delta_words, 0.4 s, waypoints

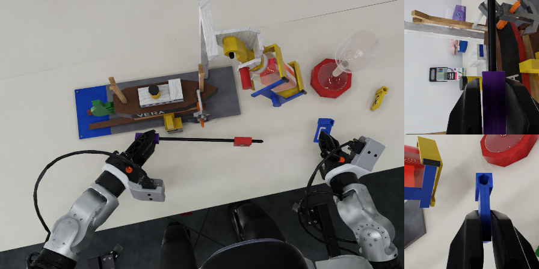R 255 754 143, -10 48 87, 81 54 -21, 7. L -96 693 130, 57 28 77, 3 93 -36, 15. Camera 844, 0 98 19, 100 0 0

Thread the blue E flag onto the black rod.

R left 32 up 19 near 14 tipaway 10 ccw 10 tipleft 15 close 7 L tipaway 0 close 15
